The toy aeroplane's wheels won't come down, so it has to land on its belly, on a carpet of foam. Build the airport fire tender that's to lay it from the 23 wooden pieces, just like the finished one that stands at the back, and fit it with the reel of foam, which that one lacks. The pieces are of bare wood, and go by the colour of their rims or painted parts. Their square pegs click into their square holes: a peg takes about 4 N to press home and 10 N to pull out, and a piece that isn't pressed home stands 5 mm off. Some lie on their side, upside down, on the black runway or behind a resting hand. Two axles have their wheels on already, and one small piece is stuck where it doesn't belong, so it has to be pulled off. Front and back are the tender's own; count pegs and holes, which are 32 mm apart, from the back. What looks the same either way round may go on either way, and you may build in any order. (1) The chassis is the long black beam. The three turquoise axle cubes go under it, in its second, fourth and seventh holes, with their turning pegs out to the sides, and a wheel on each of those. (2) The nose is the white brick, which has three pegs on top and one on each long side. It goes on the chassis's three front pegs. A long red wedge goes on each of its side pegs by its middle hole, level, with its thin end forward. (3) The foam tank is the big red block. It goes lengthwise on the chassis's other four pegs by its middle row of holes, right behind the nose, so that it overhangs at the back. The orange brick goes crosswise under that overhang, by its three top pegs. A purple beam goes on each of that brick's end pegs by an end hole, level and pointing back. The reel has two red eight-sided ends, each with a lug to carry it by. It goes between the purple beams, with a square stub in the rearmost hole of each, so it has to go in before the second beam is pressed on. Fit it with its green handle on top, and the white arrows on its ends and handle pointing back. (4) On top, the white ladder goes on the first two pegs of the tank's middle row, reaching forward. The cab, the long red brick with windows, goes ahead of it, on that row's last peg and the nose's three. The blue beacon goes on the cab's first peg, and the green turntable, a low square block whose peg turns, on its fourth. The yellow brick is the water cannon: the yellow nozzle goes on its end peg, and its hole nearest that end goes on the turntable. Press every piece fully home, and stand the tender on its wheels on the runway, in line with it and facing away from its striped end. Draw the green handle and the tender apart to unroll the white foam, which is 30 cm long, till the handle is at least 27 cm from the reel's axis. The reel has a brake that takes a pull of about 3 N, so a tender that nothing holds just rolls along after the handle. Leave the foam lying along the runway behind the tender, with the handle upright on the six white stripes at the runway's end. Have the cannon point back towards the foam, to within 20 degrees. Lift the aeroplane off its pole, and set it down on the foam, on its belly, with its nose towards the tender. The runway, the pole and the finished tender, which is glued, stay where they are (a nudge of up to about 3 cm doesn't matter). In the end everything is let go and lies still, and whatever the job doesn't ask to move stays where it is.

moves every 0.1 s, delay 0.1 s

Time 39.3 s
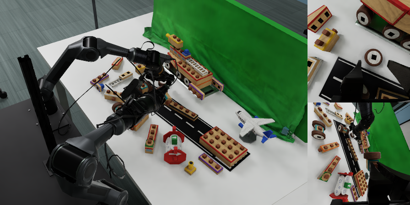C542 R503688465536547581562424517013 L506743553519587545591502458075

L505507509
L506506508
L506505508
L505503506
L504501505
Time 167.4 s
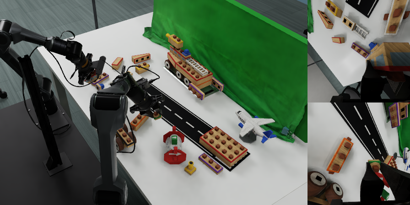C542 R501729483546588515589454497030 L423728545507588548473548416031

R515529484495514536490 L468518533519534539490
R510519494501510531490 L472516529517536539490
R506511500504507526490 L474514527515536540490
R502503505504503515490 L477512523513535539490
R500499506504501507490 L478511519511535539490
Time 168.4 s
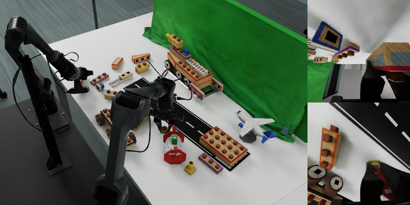C542 R507740476501600503598499481030 L408738560497566575400504493031

R501498503 L493501503501499504490
L493501503501499504490
L493501503501499503490
L494500502501499503490
L495500502
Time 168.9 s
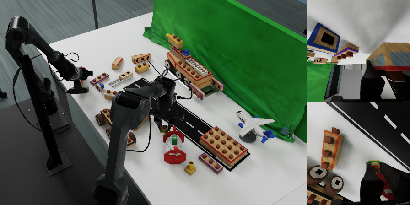C542 R507740477501600503598500481030 L408738561497566575400502494031

L497499501
L497499501
L498499501
L498499501
hold
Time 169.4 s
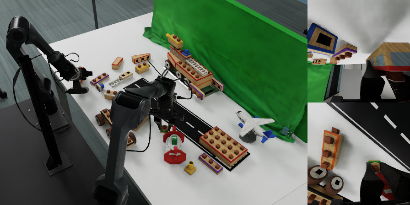C542 R507740477501600503598500481030 L407738561495565576400500494031

hold
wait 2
R500504500 L500504500
R500508500 L499508500
R500510500 L500509501501499499490
R500513500 L502510500
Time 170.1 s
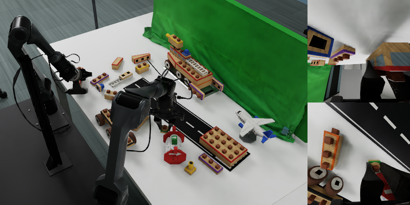C542 R508740477501600504598500481030 L406739561494565576400498493031

R499513498 L503508500
R499513498 L503508499
R499513498 L504509498
R499512498 L504509498
R499509498 L504507498
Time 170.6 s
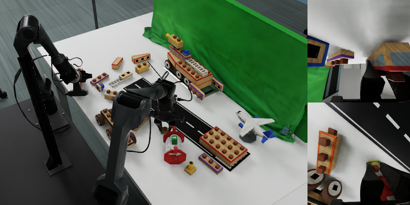C542 R508743477501600504598499481030 L405742562493563577400499492031

R498507498 L504505497
R498506497 L503503497
R498505497 L503503497
R498505497 L503503497
R499504499 L502503498
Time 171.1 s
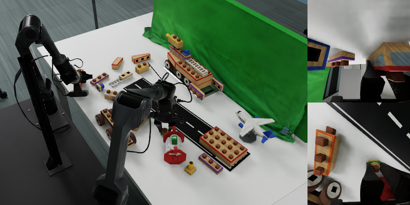C542 R508745477501600504598500481030 L406743562493564577400499492031

R499503499 L502502499
L501501499
L501501499
L501501499
L501501499
L501501499
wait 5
L501501499499501500523
L501501499499500500523
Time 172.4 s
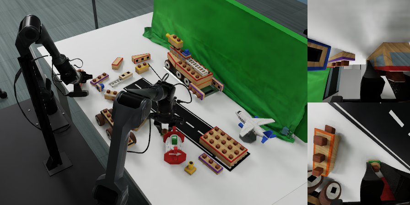C542 R508745477501600504598500481030 L406743561494564576400500492035

L500500500500500500518
L498496503
L497496504
L497496503
L498496503
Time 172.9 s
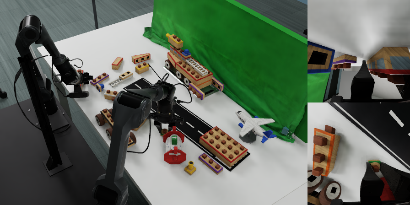C542 R508745477501600504598500481030 L407744560495566575400500493052

L499497502
L499498501
hold
hold
hold
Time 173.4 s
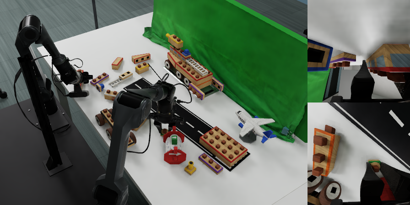C542 R508745477501600504598500481030 L406744561494565576400500493052

hold
R500500500501500500523
R500500500501500500523
R500500500500500500518
R502496504
R503495504
R503495504
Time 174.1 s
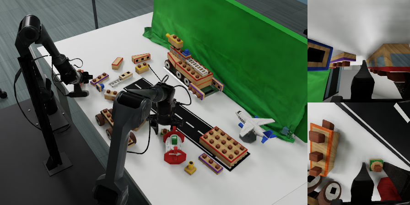C542 R507747476500600503598500481051 L406743561494565576400500493052

R502495504
R502496503
R501498501
hold
hold
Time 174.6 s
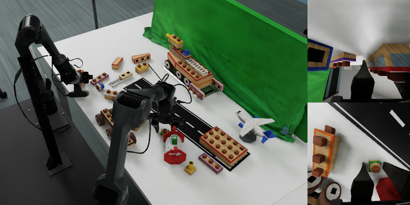C542 R507746477501600504598500481051 L406743561494565576400500493052

hold
R499488499 L500493492
R499477499 L501486484
R499468498 L504476477
R499463498 L507468473499501499500
R499473498 L519466478493492493500
R499485498 L529468485488484488500
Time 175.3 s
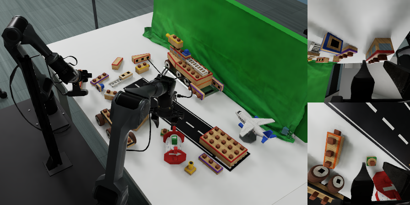C542 R507737477501600504598500481051 L408735554495565576400502492052

R500494498 L540477491484473483500
R500496499 L543485494483466480500
R500496499 L546494500483461479500
R500496499 L549501504483459479500
R500497500 L554504514483458478500
